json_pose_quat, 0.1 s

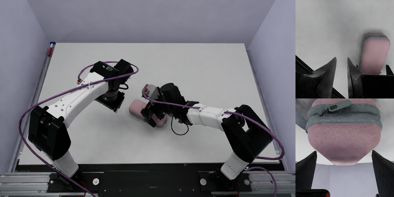R 295 -1 58, 38 69 -61, -88 48 1, 93. L 266 144 142, 17 20 -97, 88 -48 5, 18. Camera -169 25 942, 52 -2 -86, 0 -100 2
{"right": {"position": [0.295, -0.001, 0.058], "rotation": [0.377, -0.456, 0.774, 0.226], "gripper": 0.093}, "left": {"position": [0.266, 0.144, 0.142], "rotation": [0.043, -0.851, -0.508, -0.124], "gripper": 0.018}}

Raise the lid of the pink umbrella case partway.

{"right": {"rotation": [0.377, -0.457, 0.773, 0.225]}, "left": {"position": [0.265, 0.144, 0.142], "rotation": [0.042, -0.851, -0.508, -0.124], "gripper": 0.017}}
